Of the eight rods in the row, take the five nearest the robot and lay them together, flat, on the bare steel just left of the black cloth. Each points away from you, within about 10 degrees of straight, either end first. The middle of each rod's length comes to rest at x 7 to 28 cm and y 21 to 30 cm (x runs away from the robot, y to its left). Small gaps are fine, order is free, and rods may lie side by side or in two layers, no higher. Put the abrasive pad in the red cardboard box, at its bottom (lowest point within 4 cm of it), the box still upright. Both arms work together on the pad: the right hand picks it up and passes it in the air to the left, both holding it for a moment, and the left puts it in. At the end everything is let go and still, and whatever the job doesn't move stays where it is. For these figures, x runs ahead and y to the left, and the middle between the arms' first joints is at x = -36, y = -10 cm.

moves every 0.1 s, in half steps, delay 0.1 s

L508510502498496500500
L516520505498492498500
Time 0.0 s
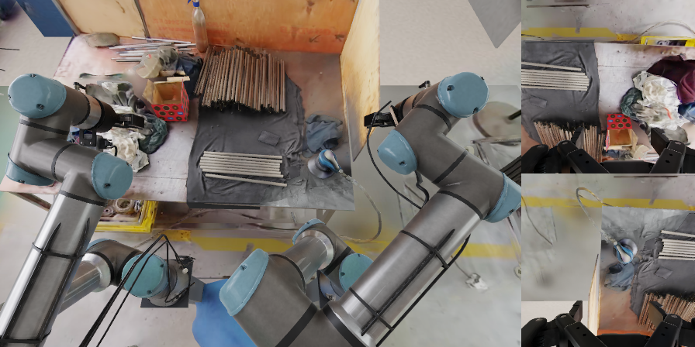C562 R586659374500588547400500501088 L404660373501589546400500502087

L538544510494482496500
L555566513492472494500
L583598520489458489500
L607622526487448487500
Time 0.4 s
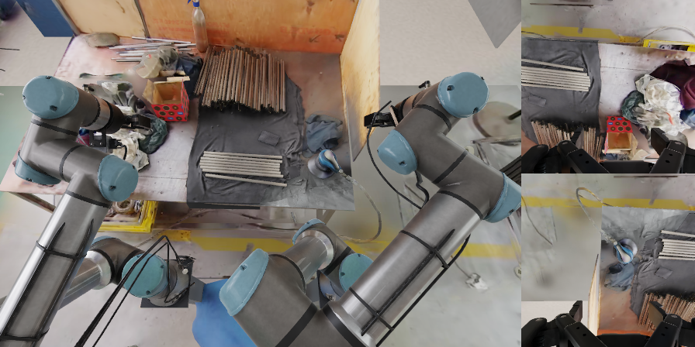C562 R586659374500588547400500501088 L409665375499590544400502494087

L625644531485438485500
L638658533483434485500
L644666534481430485500
L648672534481428485500
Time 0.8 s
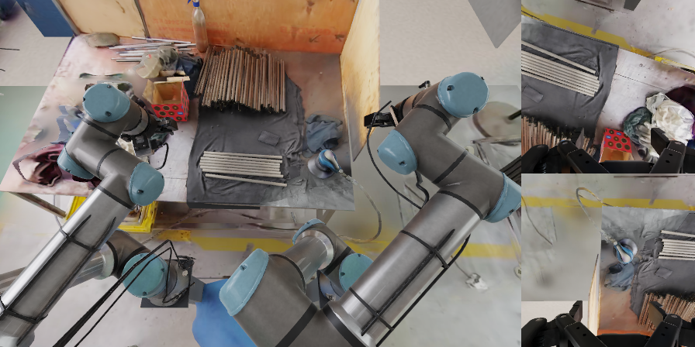C562 R586659374500588547400500501088 L422680378496592538404507472087

L650674534481426485500
L651676532481426483500
L651676532481426483500
L653678532481426483500
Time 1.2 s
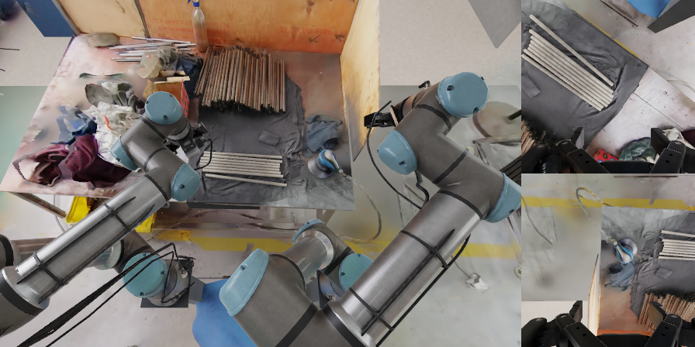C562 R586659374500588547400500501088 L442703383492596527420510441087

L649676532481426483500
L647676532479426483500
L637672529479424483500
L627666527479424483500
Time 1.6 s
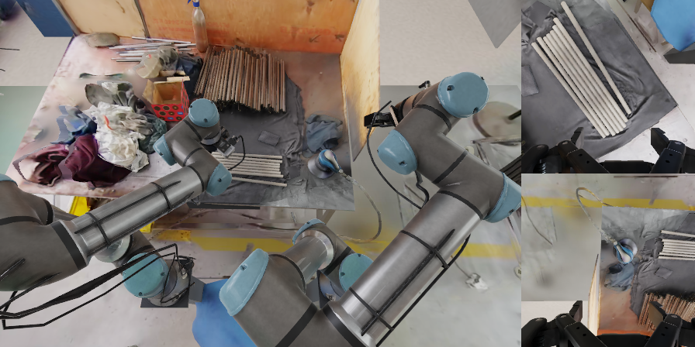C562 R586659374500588547400500501088 L458722387492598518440509421087

L607658524481426483500
L591650519481428483500
L571630514483436485500
L556614511485442487500
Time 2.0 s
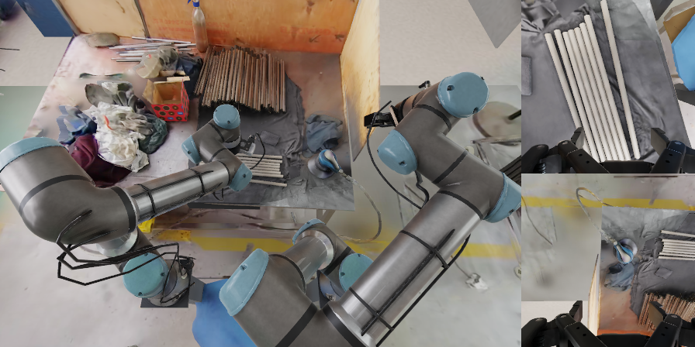C562 R586659374500588547400500501088 L473743390495600506471505405087

L538586508489454489500
L528566505490464491500
L516542503494478494500
L510526503496486496500
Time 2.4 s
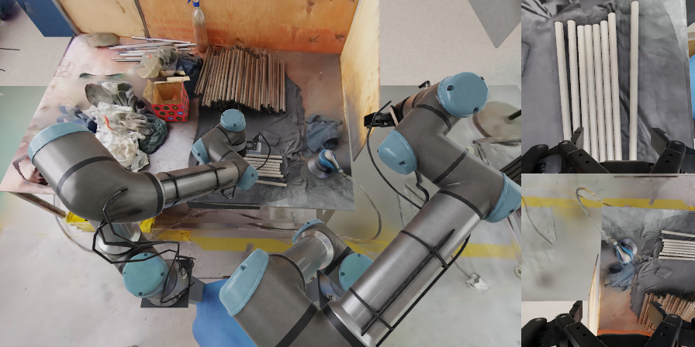C562 R586659374500588547400500501088 L477753391499600501487501401087

L506514502498492498500
L502506500
hold
hold
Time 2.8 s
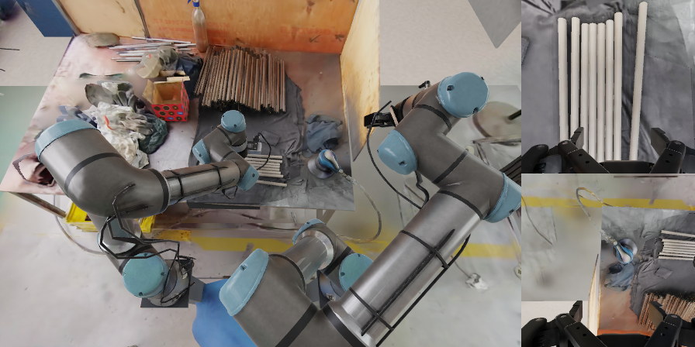C562 R586659374500588547400500501088 L478755391500600500492500400087

hold
L502514500
L502526500
L504544498
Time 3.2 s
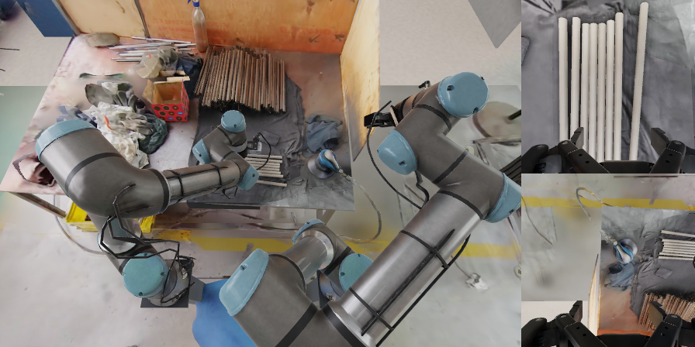C562 R586659374500588547400500501088 L478755391500600500492500400087

L502558496
L502560496
L502558496
L500546496
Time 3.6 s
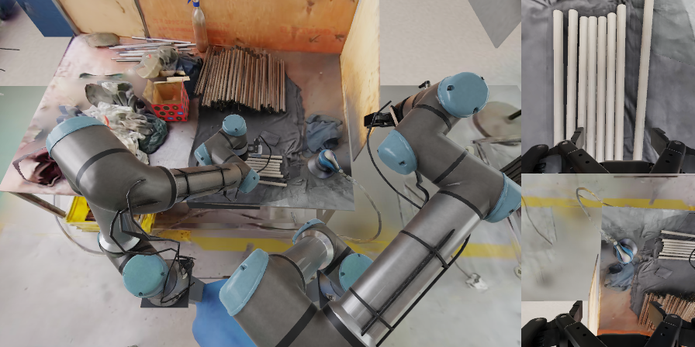C562 R586659374500588547400500501088 L478762391500600500493500400087

L500536498
L498524494
L499516490
L497514482
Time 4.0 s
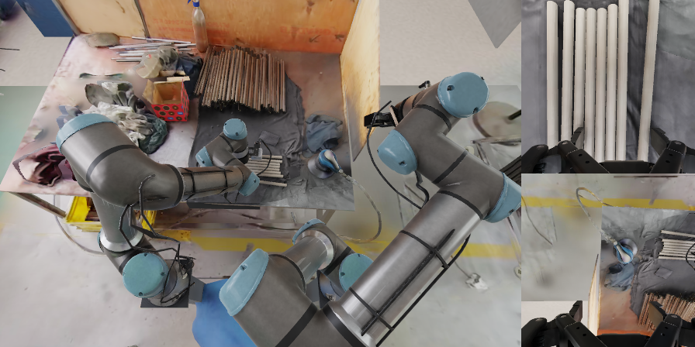C562 R586659374500588547400500501088 L479765391500600500493501400088

L495512474
L495510472
L493508474
L497500482500502500488
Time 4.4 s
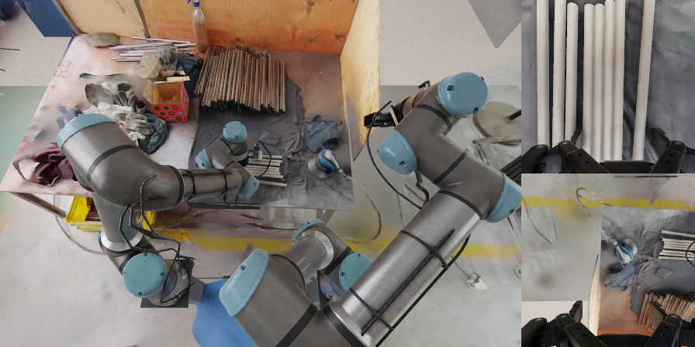C562 R586659374500588547400500501088 L478767389500600500493500400087

L499496486500502500488
L499494490500502500481
L501494490500502500481
L498494492500500500485
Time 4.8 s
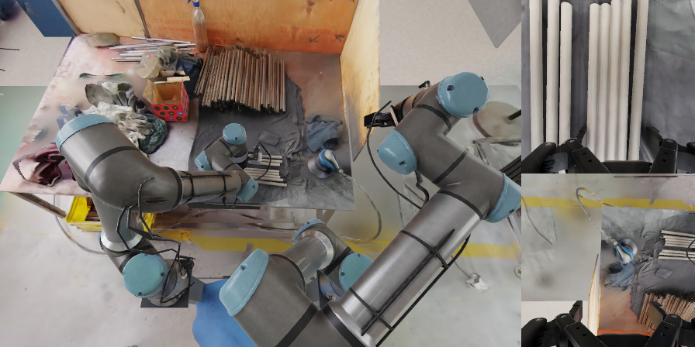C562 R586659374500588547400500501088 L478767387500600500492500400076

L498496492500500500487
L498498492500500500465
L498498494500500500466
L498496494500500502471
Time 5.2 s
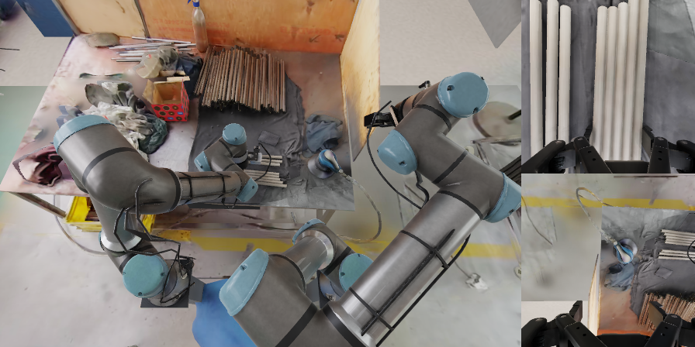C562 R586659374500588547400500501088 L478766386501600500492500400063

L498498494500502502472
L498498496500502502473
L498498496500502500473
L498498498500500500474
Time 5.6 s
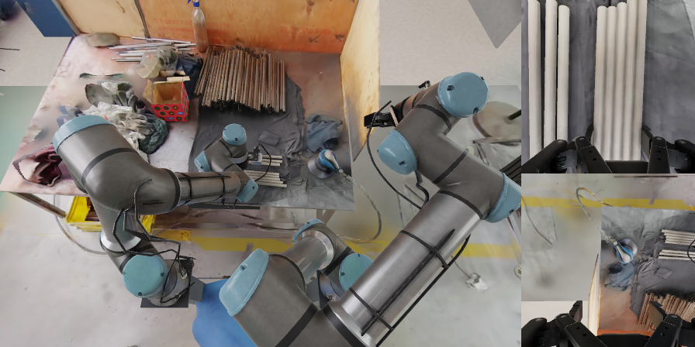C562 R586659374500588547400500501088 L478766386500600500492500400061

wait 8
R494508506500504502500 L498494500
R485518511498510502500 L496486502
R466540528496522506500 L478470507500510500490
R452560542494532508500 L461456512500520500490
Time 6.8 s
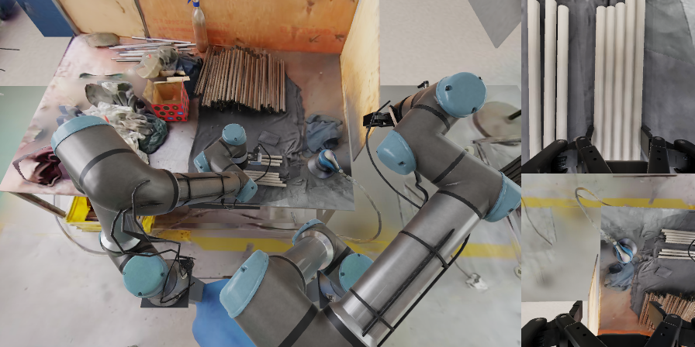C562 R585659375501588547400499502088 L478765386500600500492500400060

R427588562491548512500 L423452526500542500490
R408610577491562516500 L390454534500560500490
R389630590489572517500 L359464545500576500490
R377642600489580519500 L339476550500588500490
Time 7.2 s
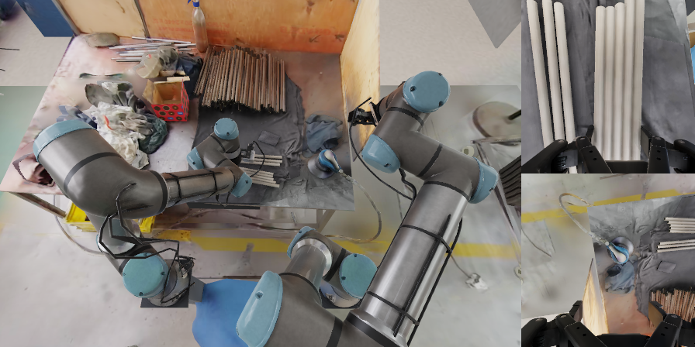C562 R577669381504590543402495520088 L470760388500600500478500402060

R368650603487584519500 L325488551500594500490
R364654605487586519500 L319494553500598500490
R362658607487586521500 L315498552500598500490
R362658607487588521500 L313500552500600500490
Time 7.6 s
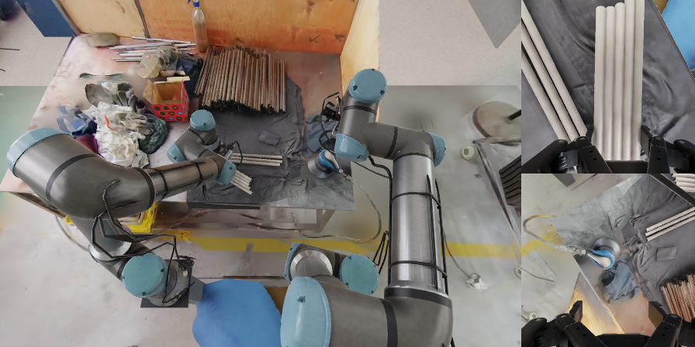C562 R563686394510593535416489552088 L449758394500600500443500418060

R362658609487588521500 L315502554500600500490
R362658609487588521500 L317504554500600500490
R362658609487588519500 L329512551500600500490
R362658607485588519500 L341520548500600500490
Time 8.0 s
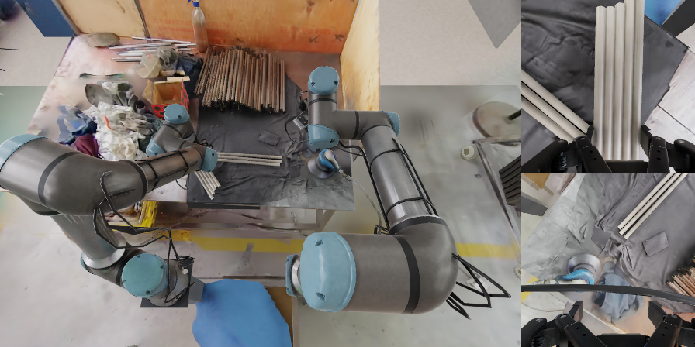C562 R546705407512596525441486580088 L427758401500600500415500448060

R366658605485586519500 L366528539500592500490
R368658603485586521500 L386536534500584500490
R379656596485586521500 L417538526500564500490
R387654586485588521500 L441540519500546500490
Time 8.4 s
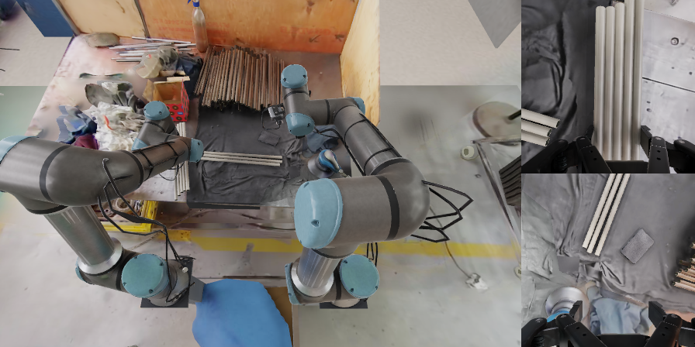C562 R529726421511598514479489597088 L409761406500600500401500488060

R404648573485586521500 L463534512500528500490
R419642562487586521500 L478528509500514500490
R435626549487576519500 L488518505500508500490
R450610537489568517500 L494512504
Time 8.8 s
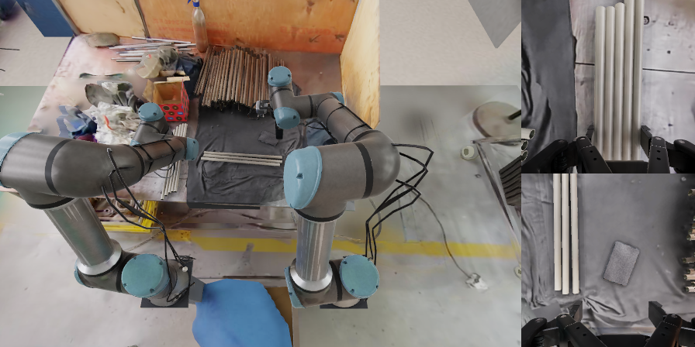C562 R519741429506600506512494599088 L405765407500600500400500499060

R462584528491554514500 L496506504500502500516
R473564519493542510500 L498504504500500500516
R483542513496526506500 L500490502500500500516
R492526508498516504500 L500478502500500500516
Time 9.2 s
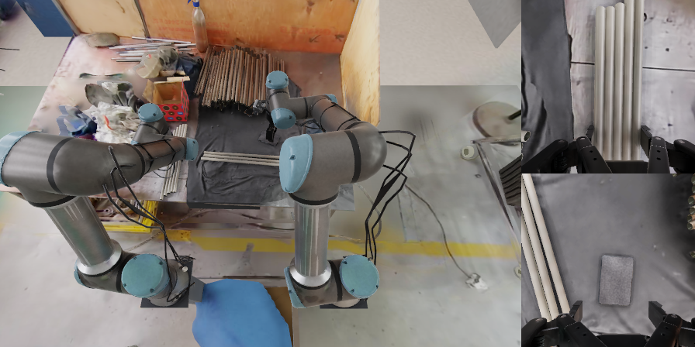C562 R513753433501600501535499593088 L404766407500600500400500500061

R496514504498508502500 L500448502500500500513
R498508502 L500420500
R500504502 L500416500
L500418500
